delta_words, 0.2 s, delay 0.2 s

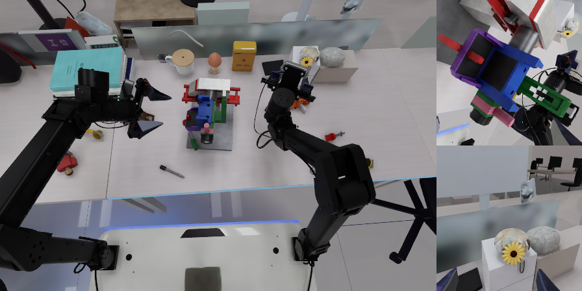R 257 572 501, 46 -3 89, 89 0 -46, 62. L -148 551 337, 75 56 34, 39 -80 46, 86. Camera 793, 1 92 39, 100 -1 0

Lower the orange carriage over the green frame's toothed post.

R right 8 down 46 away 13 cw 12 open 1 L left 6 up 14 near 8 tipaway 13 cw 4 tipleft 1 open 1
